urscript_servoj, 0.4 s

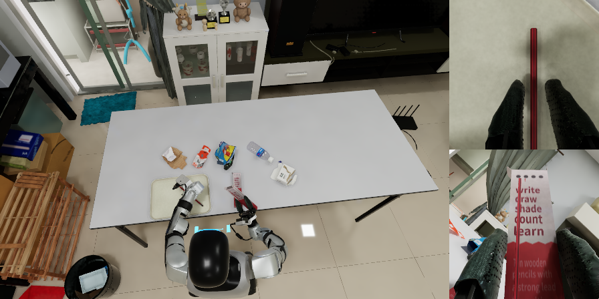R joints -22 -26 58 46 -30 -41 -75, 308 -102 113, 78 38 50, -6 -74 67, 42. L joints -61 22 -35 46 -101 20 83, 394 168 33, 27 39 -88, 74 -67 -6, 18. Camera -101 -13 1185, 54 -2 -84, -3 -100 0
servoj([-0.3764, -0.4579, 1.0203, 0.8022, -0.5223, -0.7208, -1.3075]) # right
rq_move(111) # right
servoj([-1.0639, 0.3758, -0.6151, 0.8043, -1.7650, 0.3421, 1.4522]) # left
rq_move(194) # left

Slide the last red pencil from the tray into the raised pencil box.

rq_move(255) # right
servoj([-1.1054, 0.3293, -0.6488, 1.0521, -1.7123, 0.3461, 1.2503]) # left
rq_move(196) # left
